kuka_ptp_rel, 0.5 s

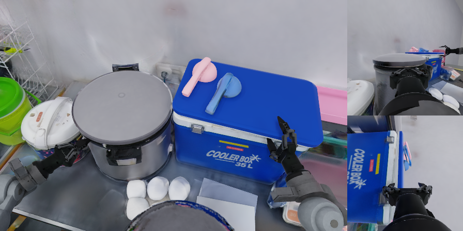R joints -65 50 33 130 -42 -2 -33, 540 -195 404, 91 40 0, 0 0 100, 102. L joints 130 -47 -84 -110 -64 -7 48, 382 407 311, 85 -52 -1, -52 -85 0, 0. Camera -6 2 1027, 62 16 -77, 27 -96 2

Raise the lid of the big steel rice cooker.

L: PTP_REL {A1 0.42, A2 -0.79, A3 -2.86, A4 -2.25, A5 -0.95, A6 2.30, A7 -0.91}
